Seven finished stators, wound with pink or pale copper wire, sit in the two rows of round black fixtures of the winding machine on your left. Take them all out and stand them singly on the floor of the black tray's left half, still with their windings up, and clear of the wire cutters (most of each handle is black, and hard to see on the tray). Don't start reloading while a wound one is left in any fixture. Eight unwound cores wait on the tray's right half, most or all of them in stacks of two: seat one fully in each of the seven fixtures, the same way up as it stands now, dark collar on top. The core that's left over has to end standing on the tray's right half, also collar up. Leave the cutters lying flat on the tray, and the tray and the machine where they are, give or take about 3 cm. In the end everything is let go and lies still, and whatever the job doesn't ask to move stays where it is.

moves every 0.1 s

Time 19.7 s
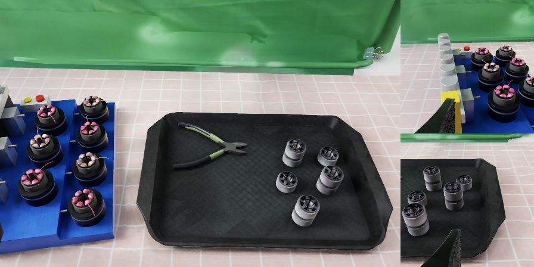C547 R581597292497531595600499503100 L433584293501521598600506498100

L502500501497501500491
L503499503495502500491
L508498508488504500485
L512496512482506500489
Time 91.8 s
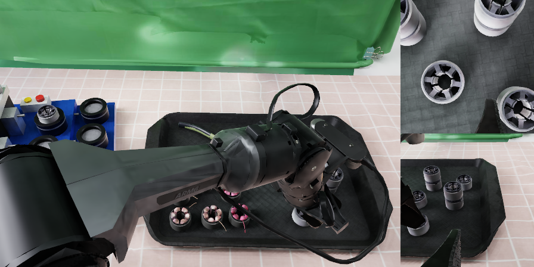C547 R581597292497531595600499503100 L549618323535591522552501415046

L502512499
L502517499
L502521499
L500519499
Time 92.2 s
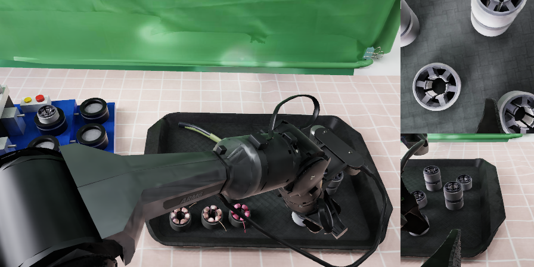C547 R581597292497531595600499503100 L550622323536591523552501415046

L500514500
L499508500
L499505500
L499504500
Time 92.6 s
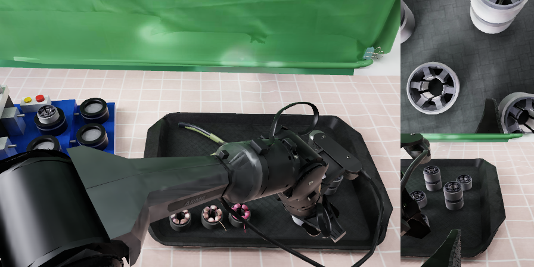C547 R581597292497531595600499503100 L550624323536591523552501415046

L498504500
L498504500
L498504500
L499503500
hold
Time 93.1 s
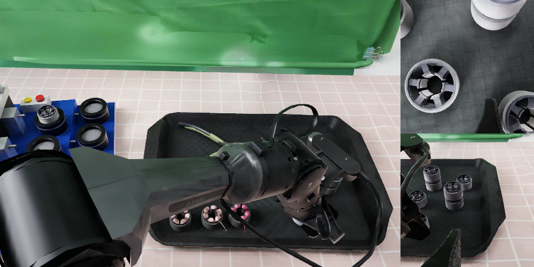C547 R581597292497531595600499503100 L550625323535591522552500415046

hold
hold
hold
L500500500500500500481
L500499500500500500481
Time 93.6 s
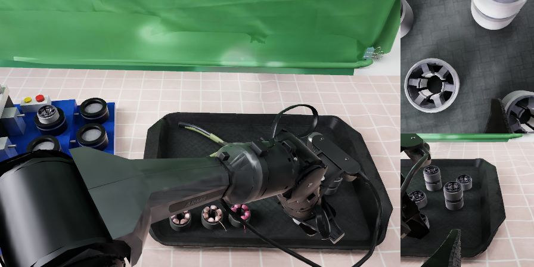C547 R581597292497531595600499503100 L550625323535591522553500415037

L500500500500500500489
L500500500500500500493
L500499500500500500493
L500500500500500500493
L499491500
L499482500
L480471505500493500490
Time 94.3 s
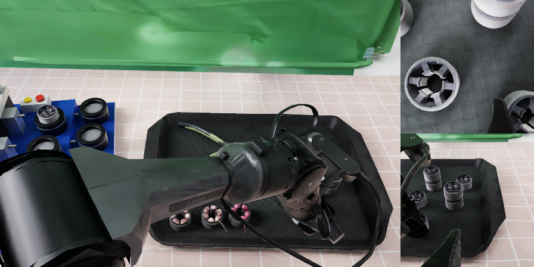C547 R581597292497531595600499503100 L549624322534591522553500415035

L461460509501485500490
L439458516501478499490
L422463522502474499490
L412472525502472499490
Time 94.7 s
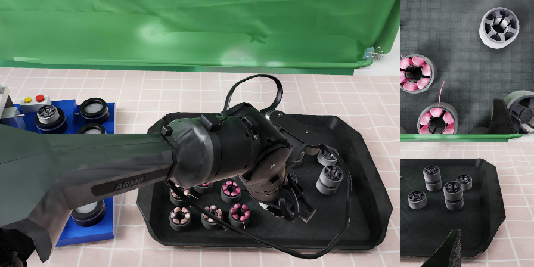C547 R581597292497531595600499503100 L530614325528592529571501429035

L412476526502472498490
L413477525503472498490
L414478525503472498490
L413480524503472498490
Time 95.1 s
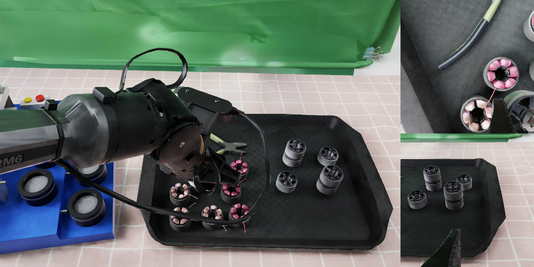C547 R581597292497531595600499503100 L500608332517591537589501455035

L412482524503472498490
L411484523503473499490
L411485522503473499490
L411486521503473499490
